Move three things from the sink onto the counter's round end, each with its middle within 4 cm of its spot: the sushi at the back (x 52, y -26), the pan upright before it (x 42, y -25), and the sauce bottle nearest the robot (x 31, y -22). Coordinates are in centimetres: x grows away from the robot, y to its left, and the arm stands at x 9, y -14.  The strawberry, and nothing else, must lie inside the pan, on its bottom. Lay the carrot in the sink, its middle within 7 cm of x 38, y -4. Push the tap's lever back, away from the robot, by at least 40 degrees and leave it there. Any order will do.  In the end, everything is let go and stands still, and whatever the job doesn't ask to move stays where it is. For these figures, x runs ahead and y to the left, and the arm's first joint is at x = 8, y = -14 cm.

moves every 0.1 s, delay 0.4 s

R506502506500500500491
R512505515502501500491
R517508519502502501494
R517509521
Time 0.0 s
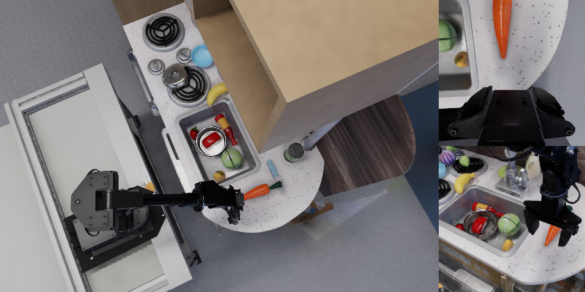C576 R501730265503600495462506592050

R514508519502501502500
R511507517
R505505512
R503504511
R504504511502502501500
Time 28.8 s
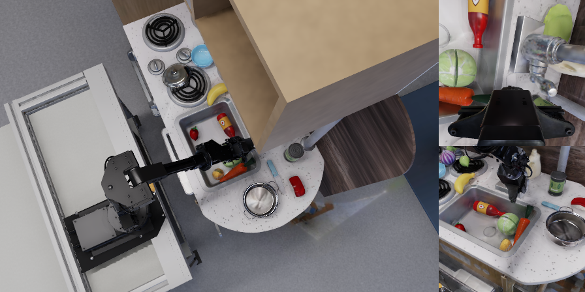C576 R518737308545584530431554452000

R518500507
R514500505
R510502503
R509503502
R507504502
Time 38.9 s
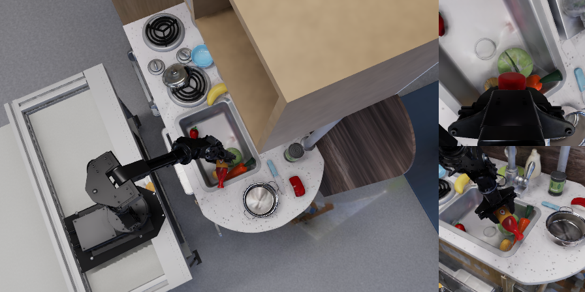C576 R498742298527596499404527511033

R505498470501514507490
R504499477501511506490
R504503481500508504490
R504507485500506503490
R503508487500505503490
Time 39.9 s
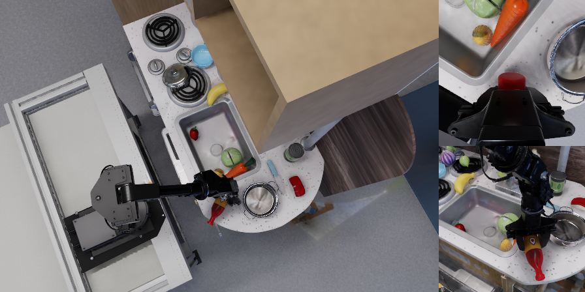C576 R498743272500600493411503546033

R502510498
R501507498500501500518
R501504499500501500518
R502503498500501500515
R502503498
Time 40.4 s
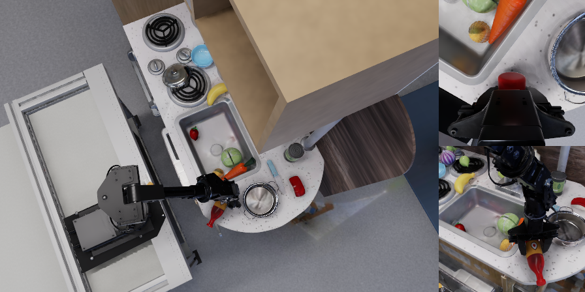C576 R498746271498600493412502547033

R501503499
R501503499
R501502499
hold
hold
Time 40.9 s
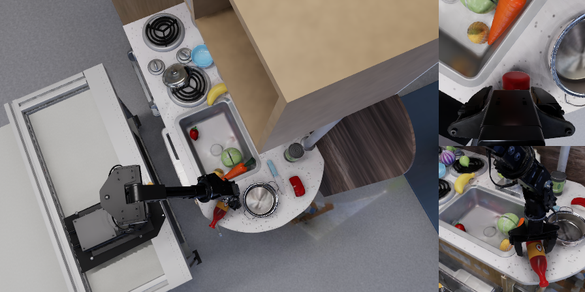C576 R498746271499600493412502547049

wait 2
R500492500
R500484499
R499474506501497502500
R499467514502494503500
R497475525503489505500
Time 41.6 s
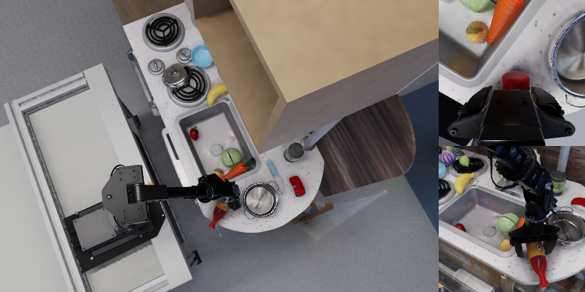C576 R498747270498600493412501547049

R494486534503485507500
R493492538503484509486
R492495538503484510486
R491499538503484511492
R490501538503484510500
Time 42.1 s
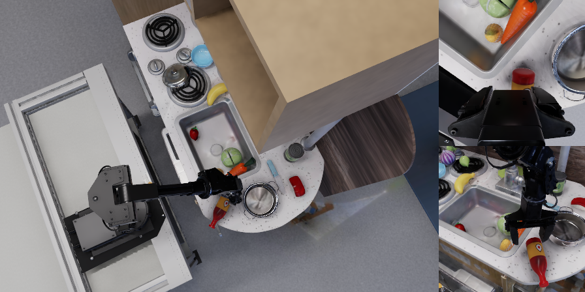C576 R496737275490599495409493541049

R490504536503484510500
R490507535503484511500
R493505522502490507500
R494508518501491506500
R494510518502490507500
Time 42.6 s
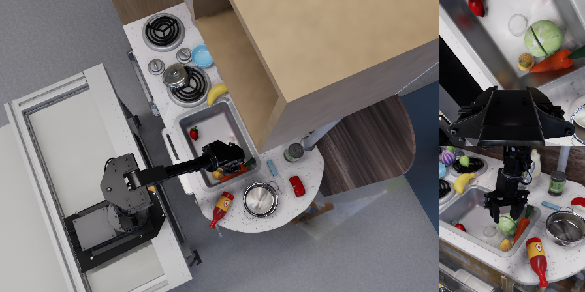C576 R493736293474597496404475516036

R493511518502491507500
R495507512501493505500
R497506509501494503500
R497507508501495503500
R496507508501495504500
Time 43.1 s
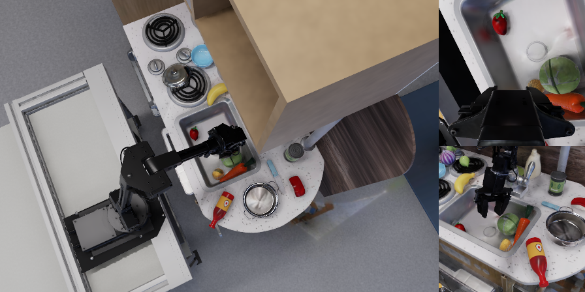C576 R490740304463593494407463498036

R496506507501495503500
R497505506501496503500
R497505507501496503500
R497505507501495503500
R497503505500496502500
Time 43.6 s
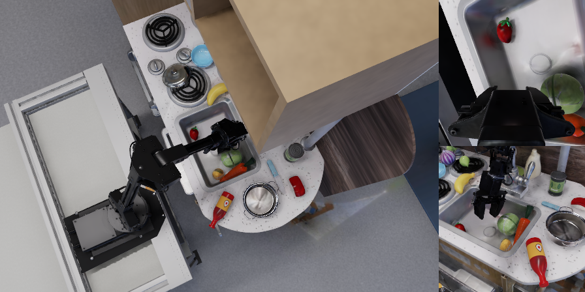C576 R489744307458591492410458491036

R498501503
R498499502
R498498502
R498499502
R498499502
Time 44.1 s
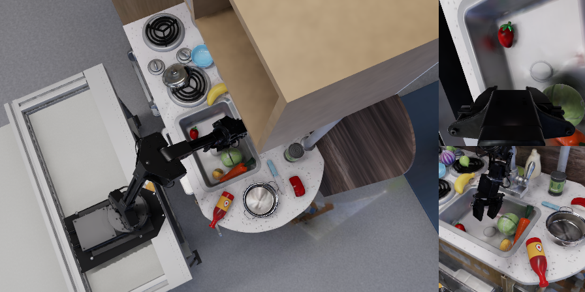C576 R489747309456589491412455486036

hold
hold
hold
hold
R494506511
R487511522
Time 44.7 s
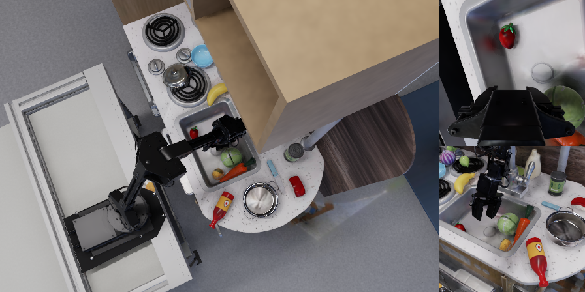C576 R488747310455589490412454486036

R483515529
R483517530
R488512522
R487516515
R486521514
R486524507
R487523501
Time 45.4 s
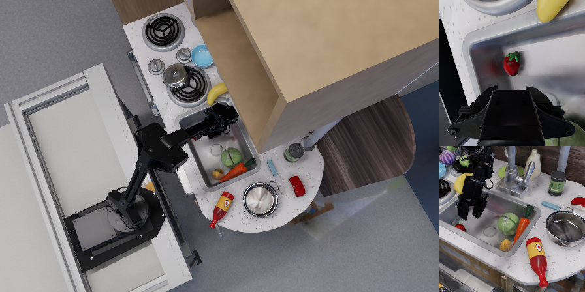C576 R482752321454588489413453483036

R491518498
R493514497
R495508498500501500464
R498503498500501500464
R499501499500501500474
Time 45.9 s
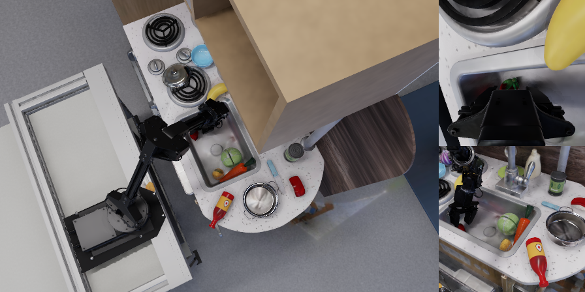C576 R477761326456589491412455482036

R499501498499501500475
R500501498499501500475
R503494499
R506487500
R510472501
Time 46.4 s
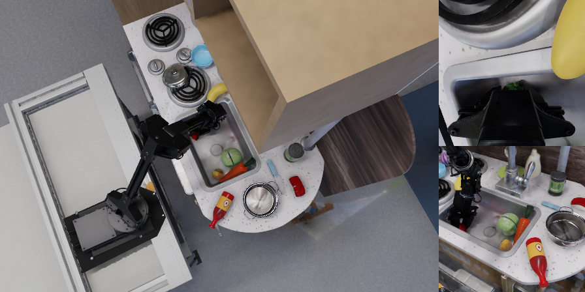C576 R476764326455589491413455483026

R511459503
R511451504
R511449502501500497490
R509468500501500497490
R507487500501501497490
R505497498
R505497498
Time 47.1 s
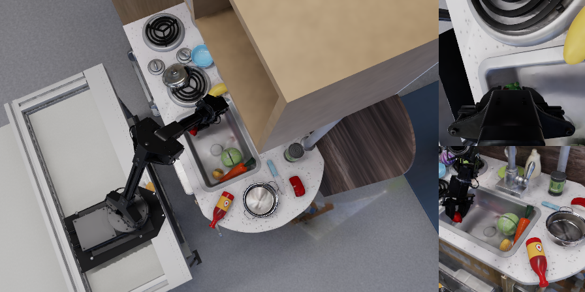C576 R475749326452587489415450483026

R504497498
R505497498
R503497499
R502498500
R501499500
hold
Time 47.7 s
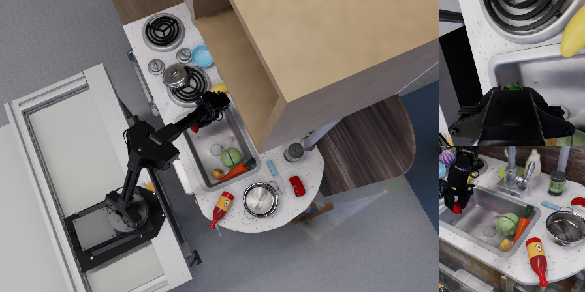C576 R477744327453588490414452482026

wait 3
R509490491500506497490
R516480481499512494490
R523481474500515492490
R523488472499515493490
R518493477499512495490
R519497478500511494490
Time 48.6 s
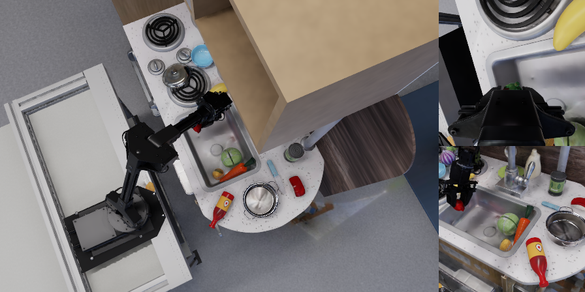C576 R480741325457590493411456487026

R521500474499513493490
R519500476499512495490
R519500476500512495490
R521502473499513493490
R519502475499511494490
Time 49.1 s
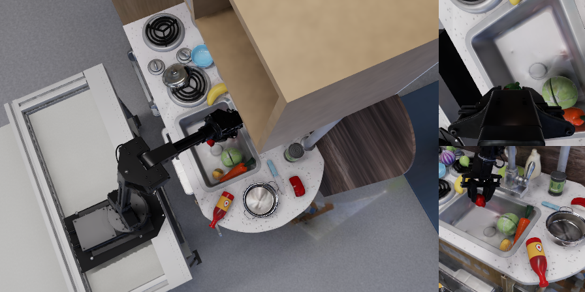C576 R491735313467594500406467509026

R519502476500511495490
R521502474500513494490
R519502476499512494490
R519501475499512494490
R520501473499513494490
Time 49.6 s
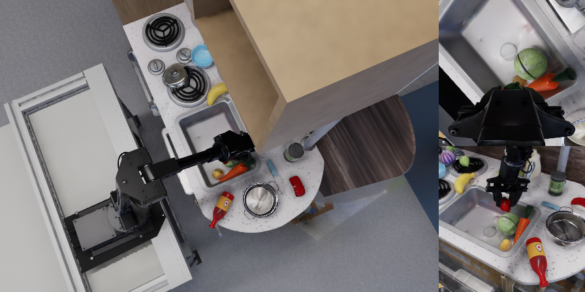C576 R501735301477597505407477529026

R519501475499512495490
R520502476500512494490
R522503474499513493490
R519503476499511495490
R519506476499511494490
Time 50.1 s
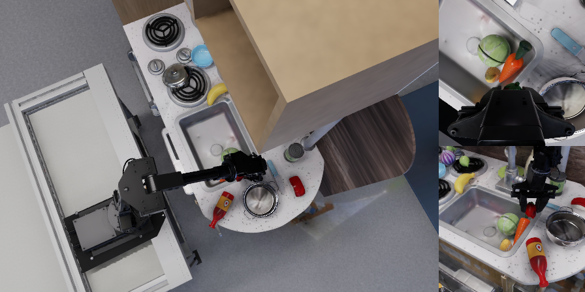C576 R511736288488599507414487549026

R520510476499512494490
R516510479500511496490
R508515490500506499490
R502520497
R499520500
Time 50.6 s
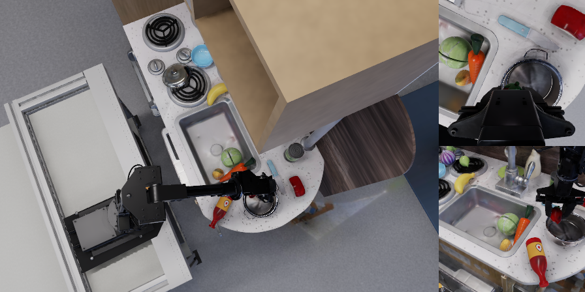C576 R520736276502600506425497566026

R499517500
R499515500
R499511501
R499510501
R499512501
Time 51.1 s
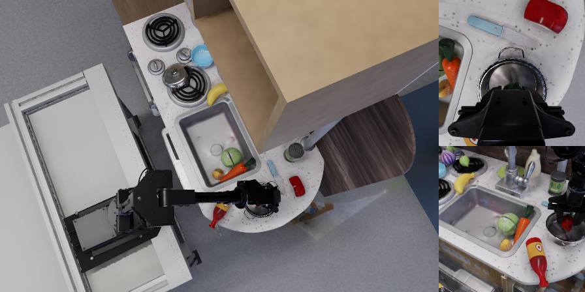C576 R525741272507600506430500572026

R498513501
R497514501
R497511501
R497508501500499501515
R498506501500499501515
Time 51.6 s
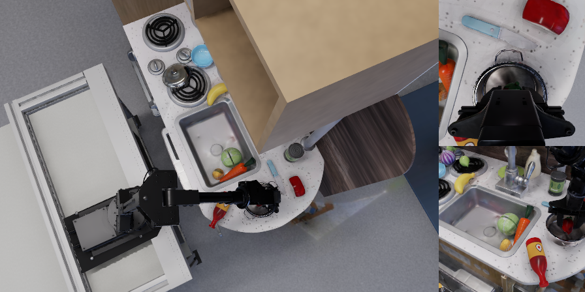C576 R526744272508600506431501572026

R497506501500499501513
R497506501
R497506501
R498504501
R499502501
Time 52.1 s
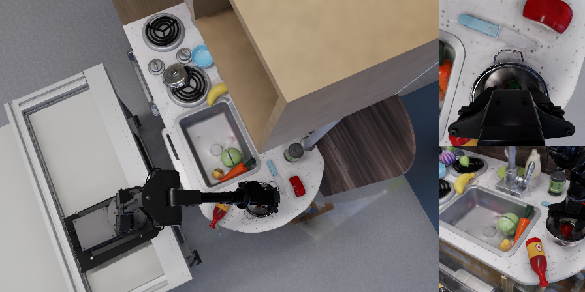C576 R526746272508600506431501572039

hold
hold
hold
hold
R500493500
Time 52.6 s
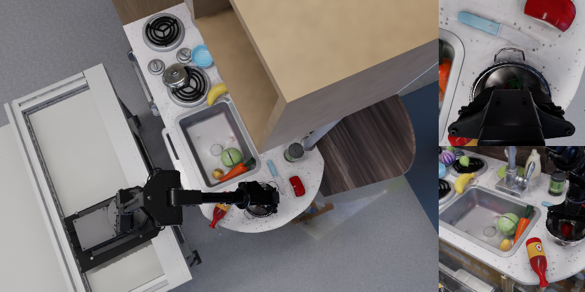C576 R525747272507600506431501572040

R500484500
R499472506501502499500
R500461512501504498500
R498470524501506496500
R496484534502508495500
R494491537502506496500
R495493533501506496491
R495496529501506497491
R495496525501504497495
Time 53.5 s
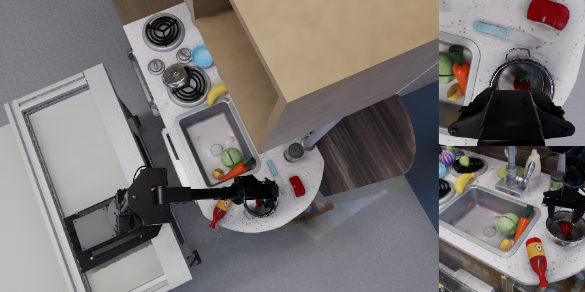C576 R523738277506600506438499579040

R496496520501503497500
R498496514501502498500
R499497511501502498500
R499499510500502498500
R499499509500501498500
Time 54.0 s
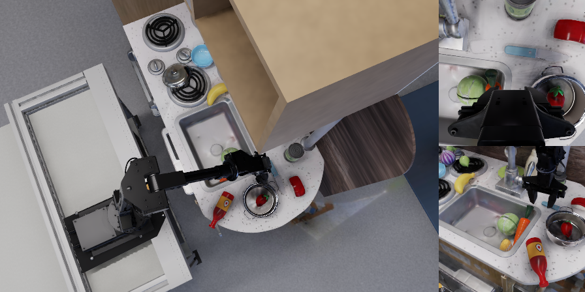C576 R520737292511599507448499585032

R499500509500501498500
R499500508500502498500
R498500508501502499500
R499500506
R499500504
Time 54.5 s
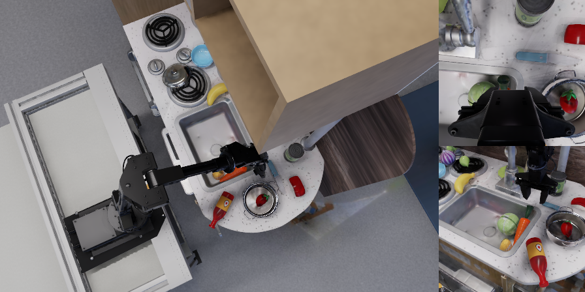C576 R520737297514599508451500587032

R500499502
hold
hold
hold
R501511503
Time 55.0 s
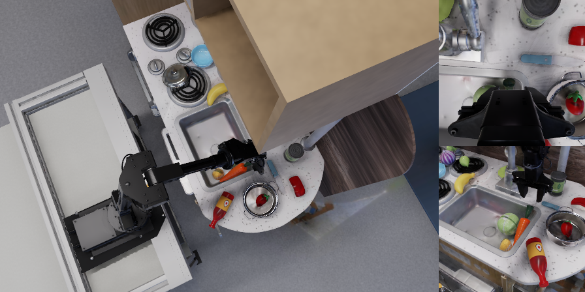C576 R520737299516598508453500588032

R502522505
R501526504
R501523502
R501517501
R501513501
R500507501500500500468
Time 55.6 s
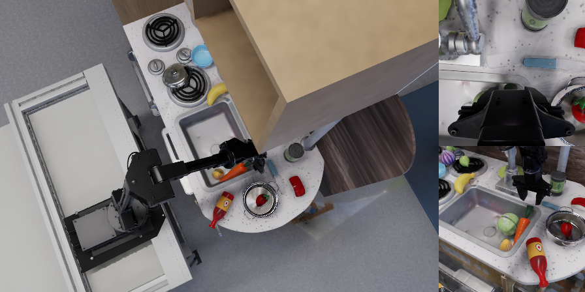C576 R520742300516598509453500588032

R500503501500500500468
R501500501500500500482
R501500500500500500483
R501500500500500500484
R501500500500500500484
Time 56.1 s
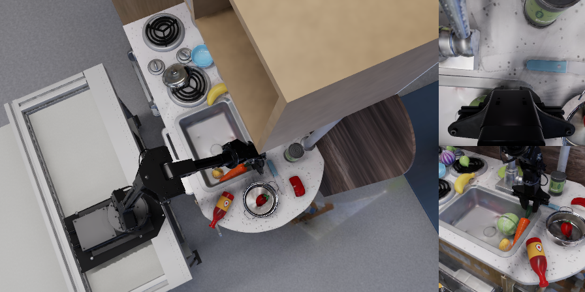C576 R521749301515598508453500588019

R502496501
R504492502
R504487503
R505482503
R501475502
R498469500
R494464499501500497490
R490465497
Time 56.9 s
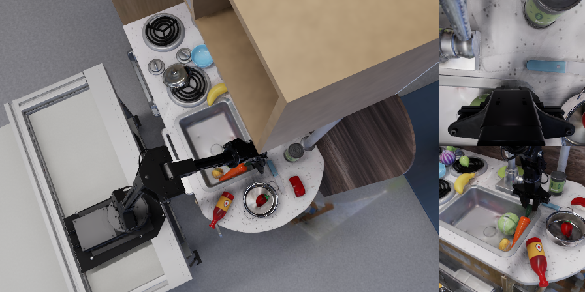C576 R521748301513599508453500588017

R494476498
R498489499
R499496499
R499496499
R499496499
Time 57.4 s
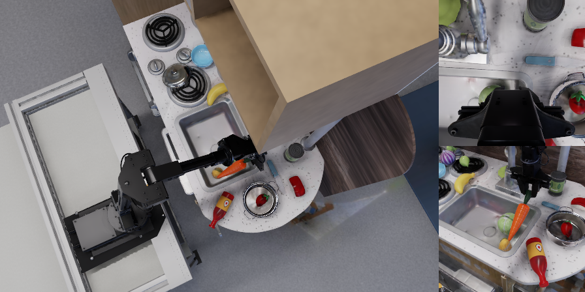C576 R519734301515598509454499589017

R499496499
R500497500
hold
hold
hold
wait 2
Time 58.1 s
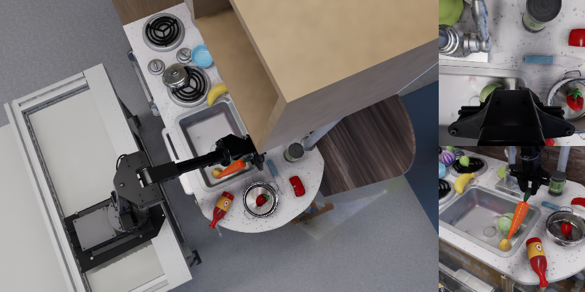C576 R519733301516598509453500588017

hold
R493504508498493501490
R486507516495485503490
R482509521495481504490
R482511522495480504490
R481513522494480505490
R481515522494479505490
R482514522494479505490
R482513522494480505490
R482513523494480504490
